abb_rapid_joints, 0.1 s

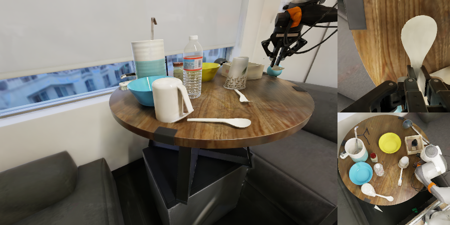R joints -13 -24 -5 -145 -14 130 49, 421 -164 80, 11 -18 -98, 84 54 0, 12. Camera 205 489 191, 74 -48 -48, -57 -82 -7
MoveAbsJ [-13.0,-24.4,-4.6,-144.7,-13.7,130.1,48.5], vmax, fine, tool0;
g_MoveTo 12.1;

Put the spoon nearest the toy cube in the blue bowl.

MoveAbsJ [-13.1,-25.0,-4.6,-145.3,-13.7,130.3,48.8], vmax, fine, tool0;
g_MoveTo 0.2;
